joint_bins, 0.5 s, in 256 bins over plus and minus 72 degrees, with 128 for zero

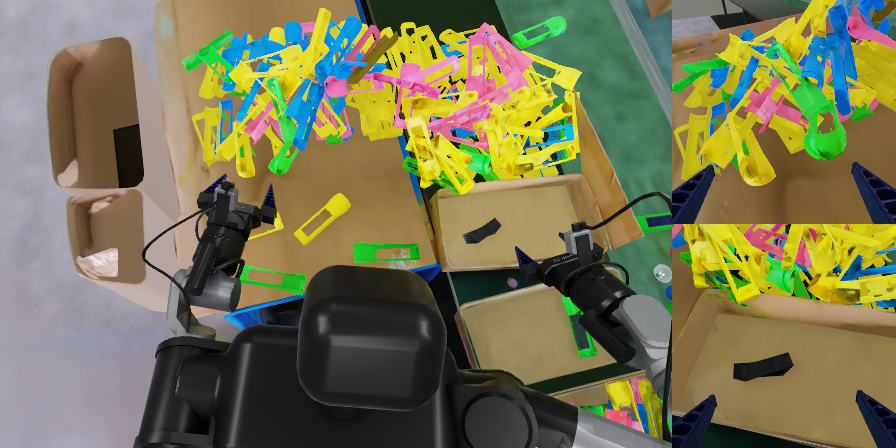R joints 68 -88 -38 -118 19 -14 7, 342 -418 222, 75 31 -59, 37 -93 -2, 103. L joints 12 12 1 -134 17 40 95, 439 228 222, 95 -14 -26, -15 -99 -4, 103. Camera 12 13 1231, 32 1 -95, 6 -100 1

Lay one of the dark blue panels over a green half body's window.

84 137 174 131 134 164 112 89 128 128 128 128 128 128 128 255
